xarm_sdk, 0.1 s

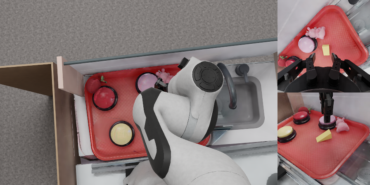R 271 -67 166, -6 16 -99, -59 -80 -10, 50. Camera 208 23 1112, 9 1 -100, -4 -100 -1
arm.set_servo_cartesian([270.9, -66.9, 166.3, -174.5, 8.2, -35.2])
arm.set_gripper_position(496)

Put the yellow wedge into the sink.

arm.set_servo_cartesian([268.6, -66.7, 152.7, -174.1, 8.5, -32.4])
arm.set_gripper_position(495)
